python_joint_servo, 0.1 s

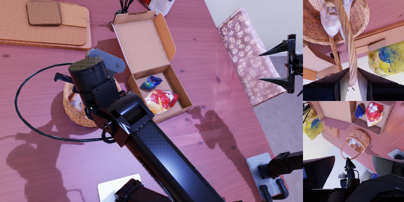R joints 19 89 107 -70 -40 -83, 294 -84 337, 23 76 -61, -81 -19 -55, 70. L joints 30 68 62 -42 24 40, 309 410 228, 74 -3 -67, 23 95 22, 13. Camera 14 501 743, 37 -40 -84, -19 -91 36
right.servo_j([0.337, 1.549, 1.860, -1.218, -0.696, -1.443])
right.gripper.move(0.070)
left.servo_j([0.521, 1.193, 1.079, -0.727, 0.418, 0.705])
left.gripper.move(0.013)

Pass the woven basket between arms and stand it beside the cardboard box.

left.servo_j([0.523, 1.189, 1.072, -0.728, 0.420, 0.706])
left.gripper.move(0.052)
